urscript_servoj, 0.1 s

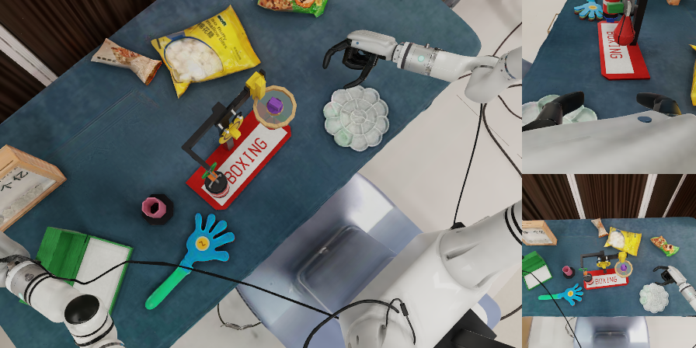R joints 38 -73 -8 -75 -78 62 47, 427 -260 123, 3 88 -48, 100 1 7, 59, tips -1 91 129, -12 142 148, -18 69 92, -34 75 80, -51 77 69. L joints -52 -69 -20 -53 -10 22 83, 576 506 181, 2 7 -100, 98 20 4, 31, tips -1 97 120, 17 125 146, 20 69 88, 37 74 78, 53 77 69. Camera 256 158 1052, 13 -14 -98, -69 -73 1
servoj([0.6580, -1.2743, -0.1325, -1.3017, -1.3642, 1.0741, 0.8242]) # right
rq_move(112) # right
set_thumb([-0.001, 0.091, 0.129]) # right
set_index([-0.012, 0.142, 0.148]) # right
set_middle([-0.018, 0.069, 0.092]) # right
set_ring([-0.034, 0.075, 0.080]) # right
set_little([-0.051, 0.077, 0.069]) # right
servoj([-0.9119, -1.2030, -0.3499, -0.9261, -0.1740, 0.3811, 1.4551]) # left
rq_move(180) # left
set_thumb([-0.001, 0.097, 0.120]) # left
set_index([0.017, 0.125, 0.146]) # left
set_middle([0.020, 0.069, 0.088]) # left
set_ring([0.037, 0.074, 0.078]) # left
set_little([0.053, 0.077, 0.069]) # left

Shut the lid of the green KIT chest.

rq_move(98) # right
set_index([-0.012, 0.141, 0.148]) # right
servoj([-0.9364, -1.2190, -0.3060, -0.8534, -0.2688, 0.3260, 1.4753]) # left
rq_move(161) # left
set_thumb([-0.001, 0.097, 0.119]) # left
